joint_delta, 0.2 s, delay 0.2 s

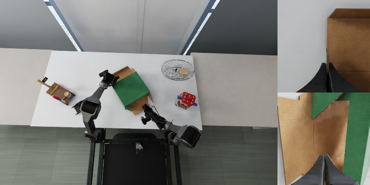R joints 55 85 -16 20 -29 -100, 222 -61 89, 61 53 -59, 45 38 81, 0. L joints -18 114 -84 13 58 -60, 417 228 92, 19 17 -97, 58 -82 -3, 3. Camera 0 0 1108, 32 -2 -95, 3 -100 3

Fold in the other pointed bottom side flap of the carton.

R350464513348526579500 L495510504531501518497
